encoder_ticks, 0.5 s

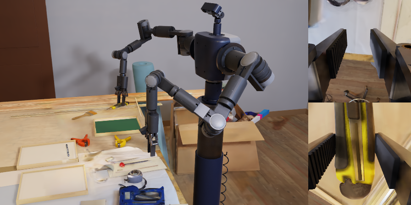R joints -6 29 -8 -94 90 64 10, 457 -450 64, 15 18 -97, 39 -92 -11, 43. L joints -136 -69 125 -95 -46 120 -42, 539 404 140, 1 -1 -100, 0 -100 1, 28. Camera 992 1673 868, -32 -88 -34, -94 35 0
1977,2379,1958,978,3074,2778,2160,43,498,1259,3474,962,1523,3410,1573,28

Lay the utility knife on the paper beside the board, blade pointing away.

1970,2424,1973,1004,3052,2780,2191,37,498,1259,3474,962,1523,3410,1573,30
